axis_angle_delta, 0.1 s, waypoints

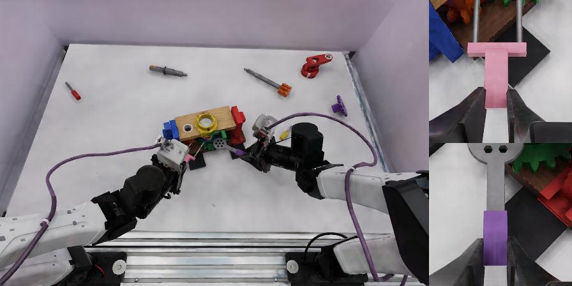R 296 -107 54, 42 81 -40, 88 -47 -1, 15. L 251 73 75, 81 -44 -40, -48 -88 -1, 15. Camera -2 3 704, 46 -3 -89, 0 -100 3

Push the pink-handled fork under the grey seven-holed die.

right position: 1.6 1.3 0.7; rotation: 0.27 -0.52 -0.81 1.4; gripper: 0.0
left position: 0.0 0.0 0.1; rotation: -0.97 -0.24 0.06 0.4; gripper: 0.0
